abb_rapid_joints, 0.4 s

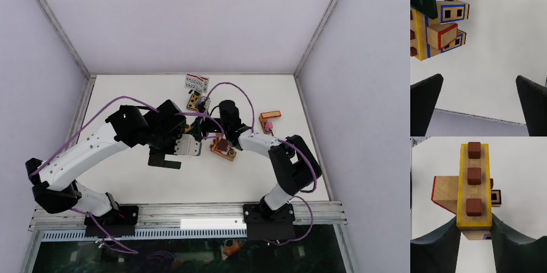R joints 30 93 47 27 -48 7, 291 13 162, 18 96 -22, 91 -25 -34, 31. L joints -59 85 97 -80 -1 43, 171 74 257, 22 -31 -93, -95 15 -27, 85. Camera -154 -36 928, 48 -3 -88, -2 -100 2
T_ROB_R: MoveAbsJ [30.1,93.1,47.4,27.2,-47.6,7.0], vmax, fine, tool0;
T_ROB_R: g_MoveTo 31.2;
T_ROB_L: MoveAbsJ [-58.8,85.4,97.0,-79.8,-1.4,42.8], vmax, fine, tool0;
T_ROB_L: g_MoveTo 85.5;

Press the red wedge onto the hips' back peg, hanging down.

T_ROB_R: MoveAbsJ [33.0,93.7,47.2,25.7,-36.7,-10.8], vmax, fine, tool0;
T_ROB_R: g_MoveTo 0.0;
T_ROB_L: MoveAbsJ [-58.8,85.3,97.0,-79.8,-1.5,42.8], vmax, fine, tool0;
T_ROB_L: g_MoveTo 85.8;
